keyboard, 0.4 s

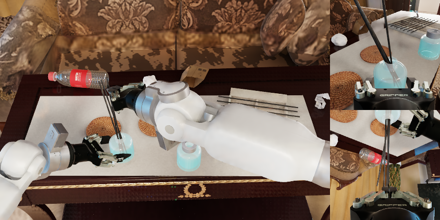R -152 634 678, -58 42 70, -77 -1 -63, 2. L -141 851 666, 71 50 50, 58 0 -82, 68. Camera 886, -2 72 69, 100 2 0

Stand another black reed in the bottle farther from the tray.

R> d1 i1 z14 L> x10
